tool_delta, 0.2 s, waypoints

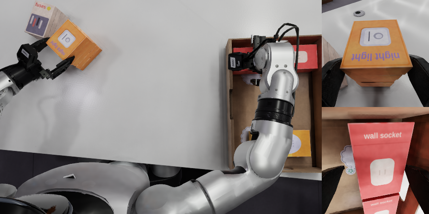R 137 693 154, -3 98 18, 1 -18 98, 75. L -330 636 189, 62 45 65, 72 0 -69, 66. Camera 740, -13 99 7, 99 13 0

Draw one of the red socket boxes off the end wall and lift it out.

R501490498501500499501 L500500500500500500484
